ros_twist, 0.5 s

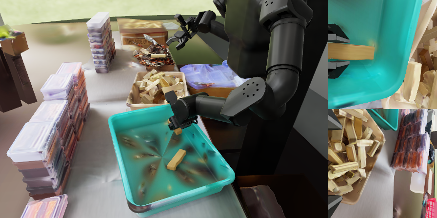R 261 -428 281, 75 33 -58, 39 -92 -2, 107. L 303 48 41, 4 -63 -78, -94 -28 18, 34. Camera 468 883 688, -11 -83 -54, -99 13 0

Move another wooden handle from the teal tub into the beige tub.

right_twist: {linear: {x: 0.000, y: 0.000, z: 0.000}, angular: {x: 0.00, y: 0.00, z: 0.00}}
right_gripper: {position: 0.107}
left_twist: {linear: {x: 0.004, y: -0.074, z: 0.195}, angular: {x: 0.00, y: -0.01, z: -0.01}}
left_gripper: {position: 0.016}
